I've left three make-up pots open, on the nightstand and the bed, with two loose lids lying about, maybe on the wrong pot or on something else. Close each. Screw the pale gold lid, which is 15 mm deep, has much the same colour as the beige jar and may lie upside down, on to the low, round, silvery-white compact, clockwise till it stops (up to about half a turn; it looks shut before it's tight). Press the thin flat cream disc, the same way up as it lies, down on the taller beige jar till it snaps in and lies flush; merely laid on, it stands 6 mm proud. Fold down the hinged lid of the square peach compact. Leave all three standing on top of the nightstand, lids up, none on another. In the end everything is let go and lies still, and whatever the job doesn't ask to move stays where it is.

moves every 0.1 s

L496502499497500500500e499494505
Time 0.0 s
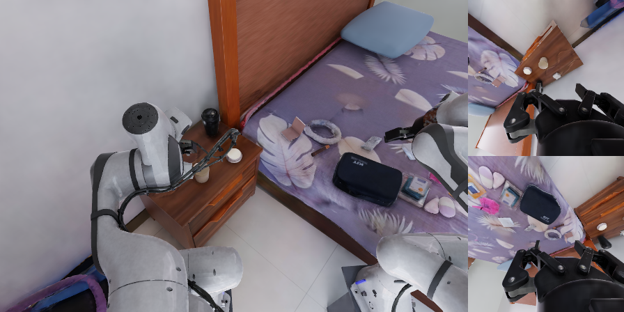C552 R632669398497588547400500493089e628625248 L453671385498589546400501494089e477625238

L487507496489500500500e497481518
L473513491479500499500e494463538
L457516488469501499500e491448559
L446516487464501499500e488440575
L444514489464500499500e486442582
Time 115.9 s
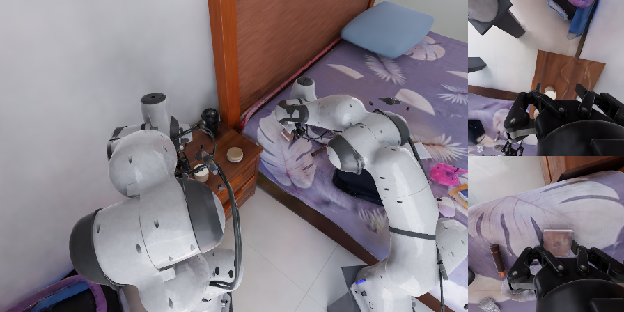C552 R571759486500600509446492584069e591643374 L444713397500600500414500552089e468598291

R499473501
R500450501
R500452501
R499464500
R500484499
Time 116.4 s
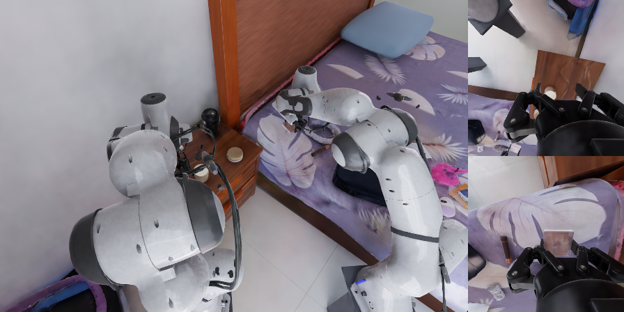C552 R570745487500600509446492584069e592638371 L444713397500600500414500552089e468598291

hold
R501506500
R500506501
R499503503
R499502504
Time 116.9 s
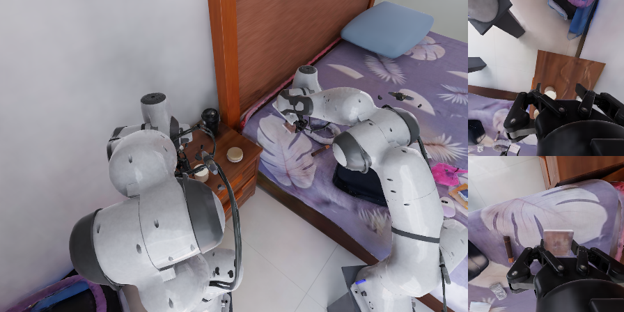C552 R571746485500600508446493584069e592637371 L444713397500600500414500552089e468598291

R499502505
R499502505
R499502505
R499502505
R499502505
R499501505
R499500504
R499500503
hold
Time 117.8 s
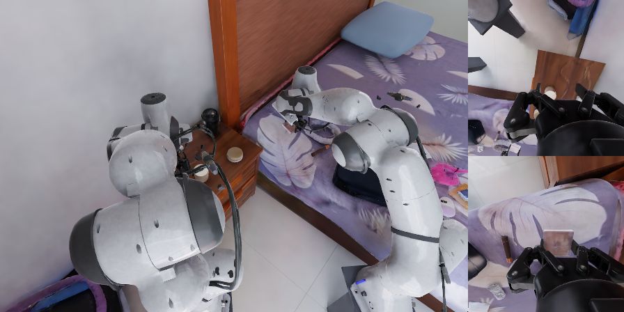C552 R570746486500600509446492584069e592638371 L444713397500600500414500552089e468598291

hold
hold
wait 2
R479498493499499501490e496500498
R424491472497495501490e482499489
R355481437494490501490e465499477
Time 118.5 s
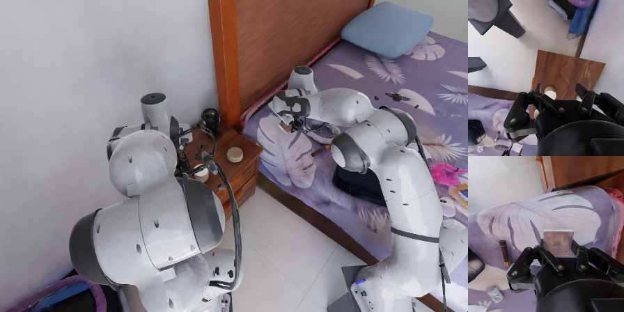C552 R560745484499600509444492583069e590638370 L444713397500600500414500552089e468598291

R373482440494492500490e468499478
R346473410493490498490e459497468
R404479433495493497490e474497477
R390472410494492497490e472496471
R393468398495492496490e472495468
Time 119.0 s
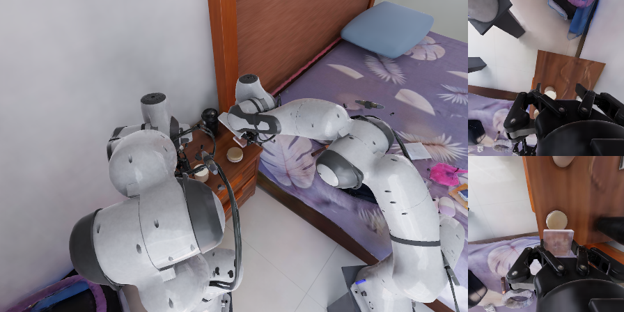C552 R507738456498600504435495576069e576639360 L444713397500600500414500552089e468598291

R422473419495494497490e480495475
R444476433497495496490e485494478
R480485464497497497490e494495489
R500491484497499497490
R509495493497500498490
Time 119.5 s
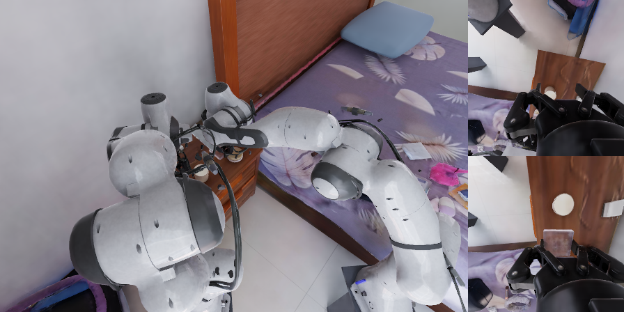C552 R486732437499600503431497572069e570638353 L444713397500600500414500552089e468598291

R509495494497500498490
R507495492497499498490
R505495490497499498490
R503495491497499498490
R502496493
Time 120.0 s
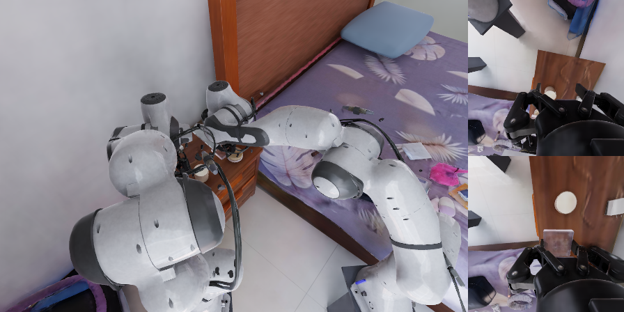C552 R488732436501600501431500573069e571638354 L444713397500600500414500552089e468598291

R500497495
R500499497
hold
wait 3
R500516500
R500531500
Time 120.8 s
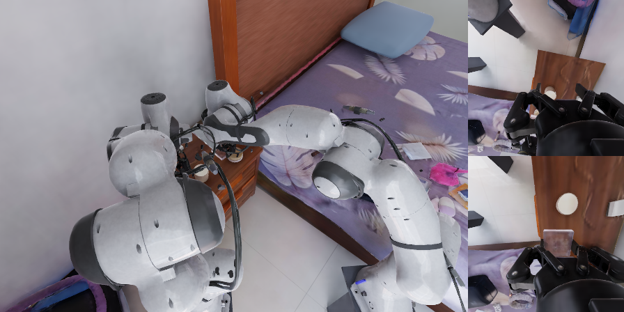C552 R488732435502600500431502572069e571638354 L444713397500600500414500552089e468598291

R499545501
R497542503
R495546505
R494547506502499503490
R493547506502500503490
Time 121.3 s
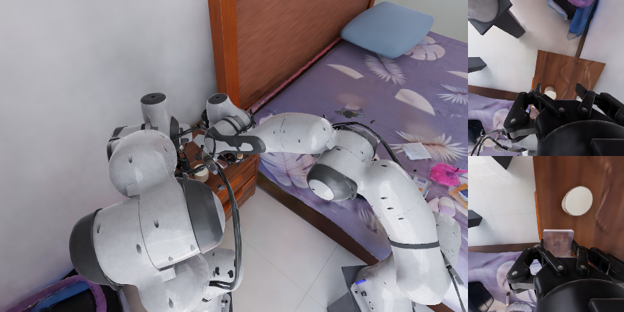C552 R490746434504600499431503572069e569643355 L444713397500600500414500552089e468598291

R493541506501500503490
R493536506501500503490
R492530506501500503490
R491526507501500504490
R491522507501500504490
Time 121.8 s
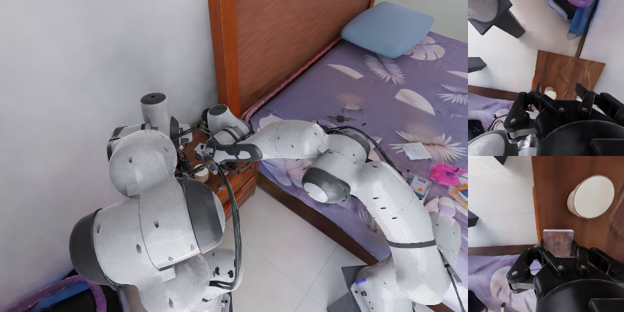C552 R490758434505600499431504572069e567648356 L444713397500600500414500552089e468598291

R491520508501500504490
R491517508501500504490
R490516508501500504490
R490516508501500504490
R490516508501500504490
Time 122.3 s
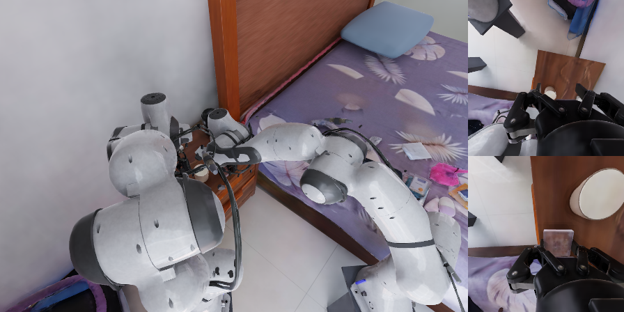C552 R490762434505600499430504572069e566650357 L444713397500600500414500552089e468598291

R490515508501500504490
R490512508501500504490
R490509508501501504490
R490507508501501504490
R490506508501501504490
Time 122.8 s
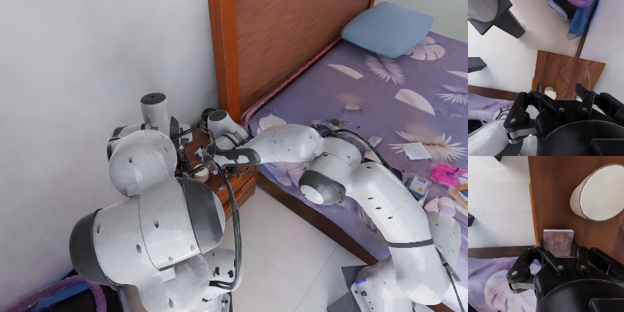C552 R490764435505600500430503572069e565652357 L444713397500600500414500552089e468598291

R492506506501501504490
R495505504
R497503502
hold
hold
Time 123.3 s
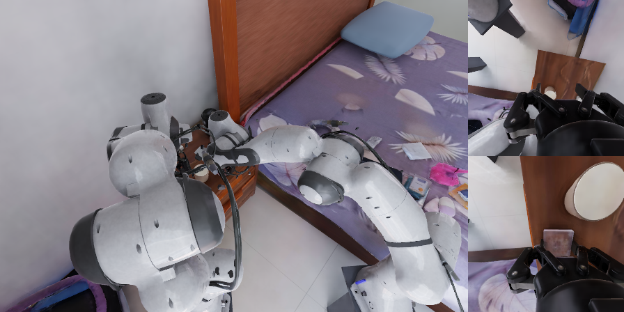C552 R488765436502600501431501572069e565653358 L444713397500600500414500552089e468598291

hold
hold
R501500499499499500520
R501500499499499500520
R501499499500500500520
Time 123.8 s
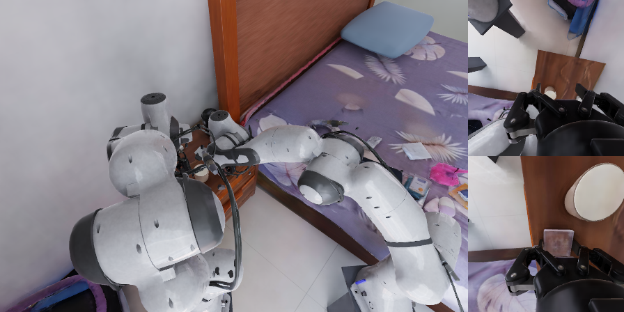C552 R488766436501600500431501572081e566653358 L444713397500600500414500552089e468598291

R501498499500500499513
R501474499
R501450499
R502434498
R506425496
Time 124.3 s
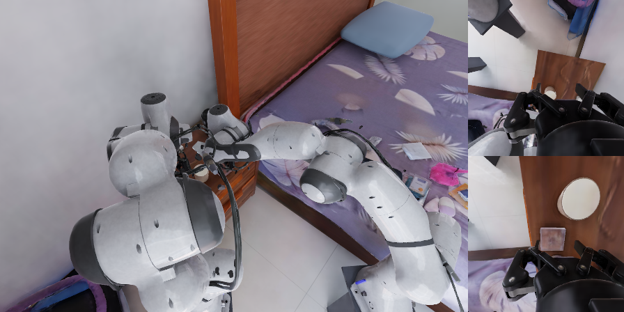C552 R485756437499600501430498572089e566650358 L444713397500600500414500552089e468598291

R510443494499500497500
R512466494499500497500
R513486494499500496500
R514498494499500496500
R515500494499500495500
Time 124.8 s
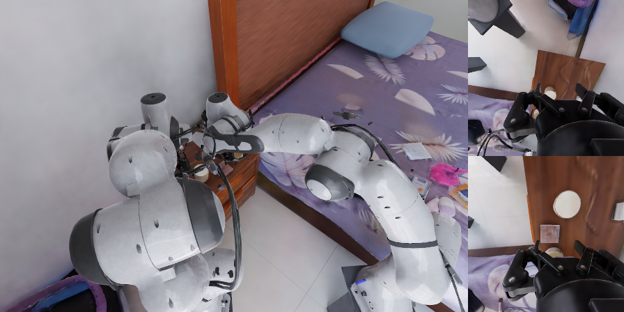C552 R485745437498600501430498572089e568644356 L444713397500600500414500552089e468598291

R513498495499500496500
R511496496499500496500
R508494497
R505494498
R503496498
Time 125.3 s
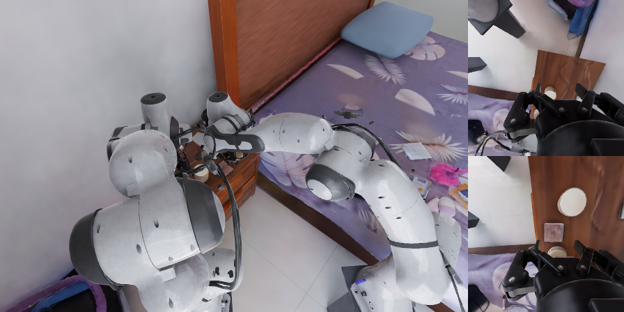C552 R487744436501600499431501572089e569644356 L444713397500600500414500552089e468598291

R502498499
hold
hold
hold
hold
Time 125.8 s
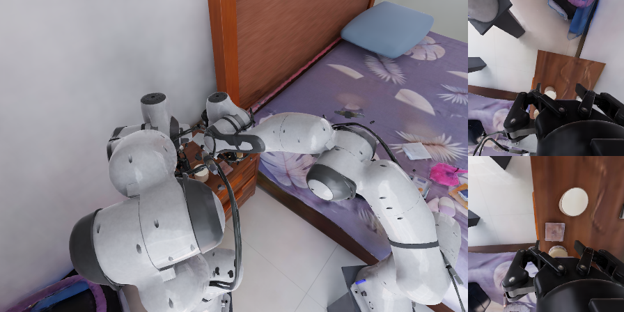C552 R488744436502600500430502571089e569643355 L444713397500600500414500552089e468598291

hold
hold
hold
hold
hold
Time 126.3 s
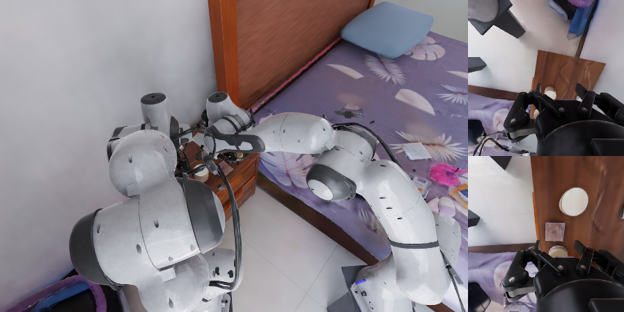C552 R488744436502600500430502572089e569643355 L444713397500600500414500552089e468598291

hold
hold
hold
hold
hold
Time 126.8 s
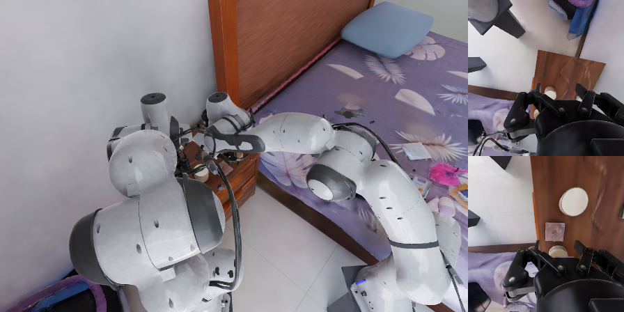C552 R488744436502600500430502572089e569643355 L444713397500600500414500552089e468598291

done
